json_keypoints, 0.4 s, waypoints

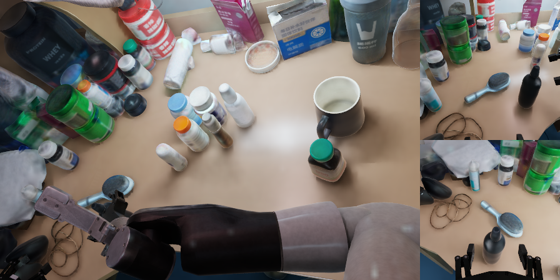R 326 214 157, 55 68 -49, 78 -63 1, 68. L 263 414 143, 74 -35 -57, -43 -90 0, 69. Camera 74 -235 706, 51 29 -81, -13 -91 -40
{"right": {"points": [259.9, 132.8, 215.9, 291.8, 241.7, 156.9, 360.4, 186.0, 157.5]}, "left": {"points": [173.4, 455.2, 211.3, 243.7, 373.1, 142.7, 281.7, 454.0, 143.1]}}

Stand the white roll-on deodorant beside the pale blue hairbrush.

{"right": {"points": [332.6, 63.6, 191.4, 404.3, 153.8, 135.6, 447.1, 75.3, 135.2]}}
